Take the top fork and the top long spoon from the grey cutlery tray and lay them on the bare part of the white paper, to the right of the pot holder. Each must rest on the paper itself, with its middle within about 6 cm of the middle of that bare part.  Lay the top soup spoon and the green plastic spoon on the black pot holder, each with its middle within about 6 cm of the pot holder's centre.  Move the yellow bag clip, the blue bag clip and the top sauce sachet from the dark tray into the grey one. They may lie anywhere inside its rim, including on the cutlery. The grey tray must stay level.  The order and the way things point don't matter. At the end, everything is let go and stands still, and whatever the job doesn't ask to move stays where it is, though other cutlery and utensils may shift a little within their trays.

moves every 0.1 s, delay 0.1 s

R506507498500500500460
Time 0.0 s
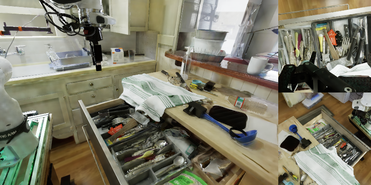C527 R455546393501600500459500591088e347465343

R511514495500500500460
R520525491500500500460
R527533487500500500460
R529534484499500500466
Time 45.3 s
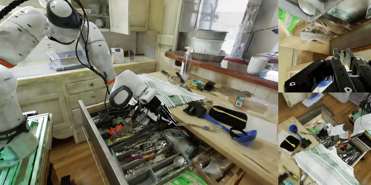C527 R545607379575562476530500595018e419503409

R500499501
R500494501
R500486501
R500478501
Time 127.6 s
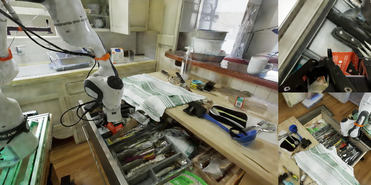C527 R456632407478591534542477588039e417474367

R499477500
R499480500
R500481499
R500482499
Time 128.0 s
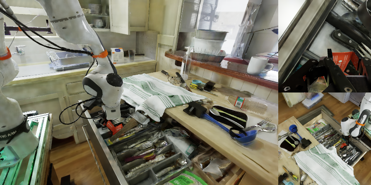C527 R456630407478591534542477588039e413472367

R501485499
R501490499
R500497497
R496504496
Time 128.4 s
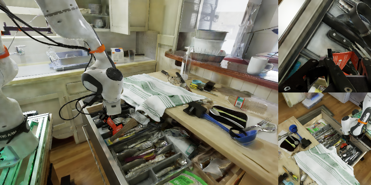C527 R457624408480592534541476588039e409470366

R494509496
R495509498
R498508500
R500507501
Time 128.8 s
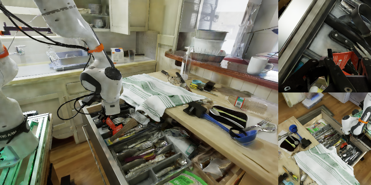C527 R456624407479592534541477588039e408469366

R502505502
R503504502
R505502502
R505501502
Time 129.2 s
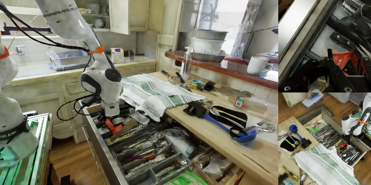C527 R455625407478592533542478588039e409470366

R504500501
R502500500
hold
hold
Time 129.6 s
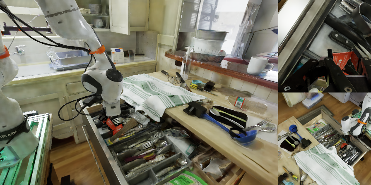C527 R456626407478592534542478588039e410470366

hold
R509498494498501497490
R517496488495501495490
R528493481493502493490
R535490476491503492490
R538488475490504491490
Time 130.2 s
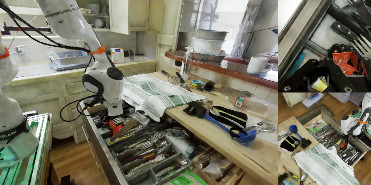C527 R461625403483594529540480589039e410470366

R539488475489504490490
R539489476489504490490
R538490477489504490490
R528492484492503493490
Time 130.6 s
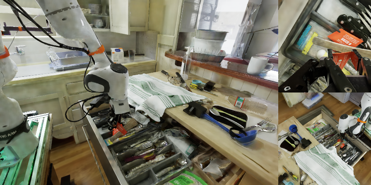C527 R474624395494598518540486590038e410470366

R529495483493503493490
R532499481492503493490
R537502477491503492490
R530504483493503494490
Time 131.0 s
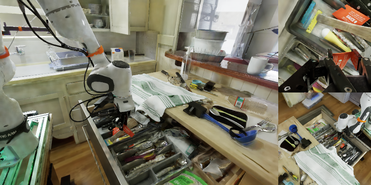C527 R483622388502599510541490591038e411470366

R531508483493503494490
R534510482492503493490
R539512479491504492490
R531510484493503493490
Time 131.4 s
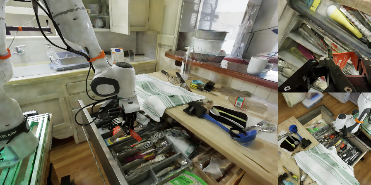C527 R493623381509600502542494591038e415473368

R531515484493503493490
R530517485492503493490
R529518486492503493490
R524520489495502496490
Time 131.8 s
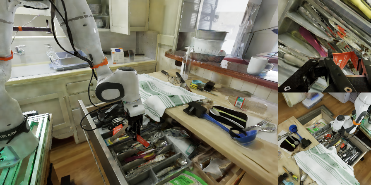C527 R501627376517598494543498590038e420477372

R520521493497502497490
R516519494
R514516494
R511513495
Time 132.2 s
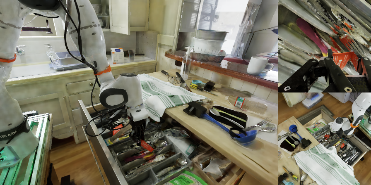C527 R506633373519598490544500590039e425482375

R509511497
R507510500
R506510501
R506510502
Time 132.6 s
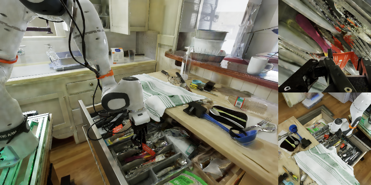C527 R508636371519597489544501590039e428485376

R505509502
R505506502
R504503502
R503501502
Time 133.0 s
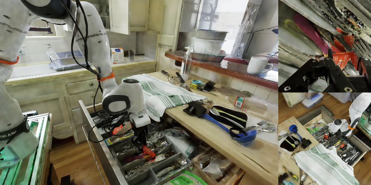C527 R509639371520597489544501590039e430487376

R502501503
R501501503502501500514
R501501503502501500513
R500501502501501500513
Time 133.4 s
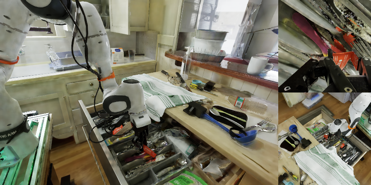C527 R509639371520597490544500590041e430487376

R500500501501500500506
hold
hold
hold
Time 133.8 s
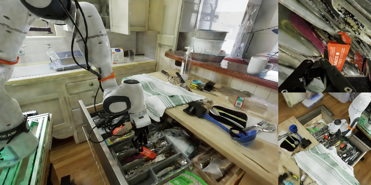C527 R509639372520598491545500589051e430488375

hold
hold
hold
hold
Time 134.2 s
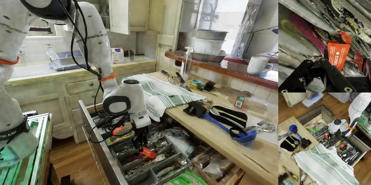C527 R509639372520598491545499589051e430488375

hold
hold
hold
hold
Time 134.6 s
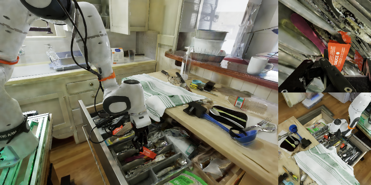C527 R509639372520598491544499590051e430487375

R497490501500502501500
R495480501500503502500
R485464504501507503469
R474451506501510505469
R458456510502515507472
R445466513503518508481
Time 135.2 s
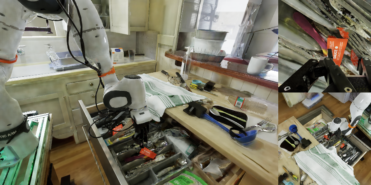C527 R509632372518598490549500587034e426483375

R442479512503518508491
R440490511502518508500
R440496509502518508500
R440499510502518508500
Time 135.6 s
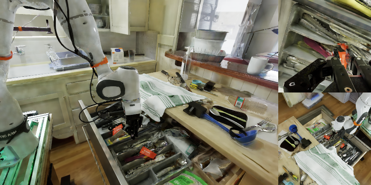C527 R496626376510599491561501579019e417476374

R454498507501514507500
R454498507502514507500
R453498508502516507500
R449499509502517507500
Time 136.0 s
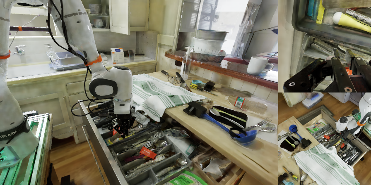C527 R484628379503600492571503571019e413474375

R458497508502513506500
R464503508501511505500
R470507507501510504500
R473510506501509504500
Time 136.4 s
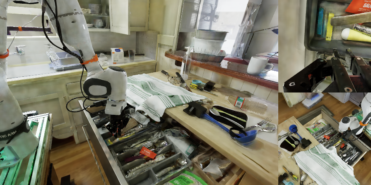C527 R475630381498600494578505563019e411472375

R476511505501508503500
R482510502500506502500
R488511500499505501500
R493512498499504501500
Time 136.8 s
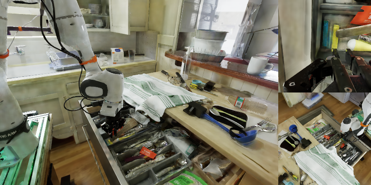C527 R469632383495600496580507559019e411473375

R495513498499504501500
R496513498499503500500
R497513498
R498512498
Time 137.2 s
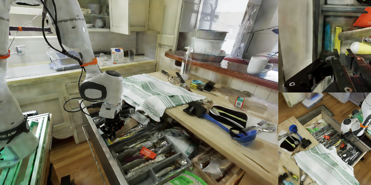C527 R468635383494600496581507558019e412474376

R498509498
R499506498
R499504498
R500503499
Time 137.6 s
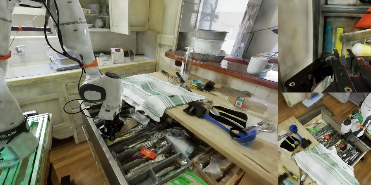C527 R467637383495600495582507557019e414475377

R500502499
hold
hold
hold
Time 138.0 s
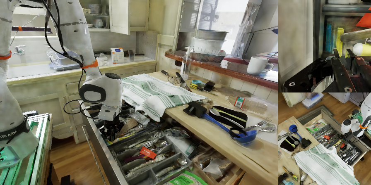C527 R467637383494600495582507557019e414475377

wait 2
R500507500
R500513500
R500519499
R500523498500500500500
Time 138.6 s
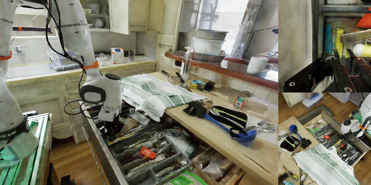C527 R467639383495600495583507556019e416476378

R500520498
R501515498
R502510499
R502506500
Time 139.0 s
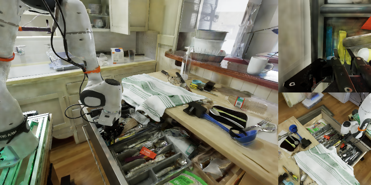C527 R467645383495600495583507555019e420480379

R502505500
R501505500
R501505499
R501506499
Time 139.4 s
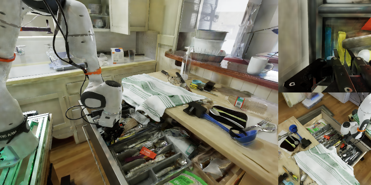C527 R467646383495600495583507555019e422482380

R501504499
R501502499
hold
hold
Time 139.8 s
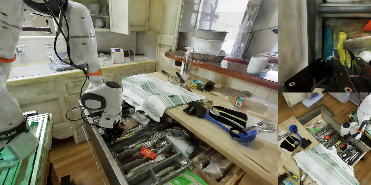C527 R467648383494600495583507555019e423483380

hold
hold
R500500499500499500481
R500500500500500500481
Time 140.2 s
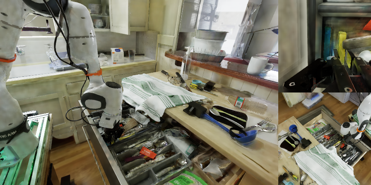C527 R467647383495600495583507556018e423483380

R500500500500500500484
R500500500500500500489
R500500500500500500489
R500500500500500500489
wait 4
R500495500
R500490500
R498486499499500502490
R497482497497500505490
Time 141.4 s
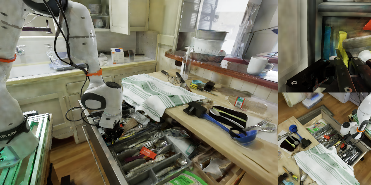C527 R467647383495600495583507556012e423482380

R493481496493500512490
R491480495489500517490
R493473497490500514490
R496467497492501508490
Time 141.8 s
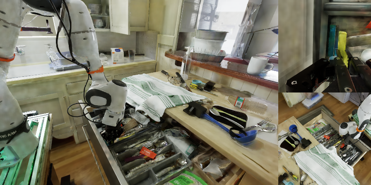C527 R466644381484598490581519556012e420481382

R497459496495501504490
R495451496496501502490
R493459496497501502490
R491470497
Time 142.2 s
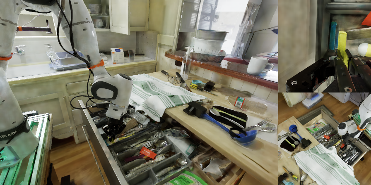C527 R468636382480597486579524556012e416478382

R489482496
R488489494497501501490
R489492494497501501490
R490493494497501501490
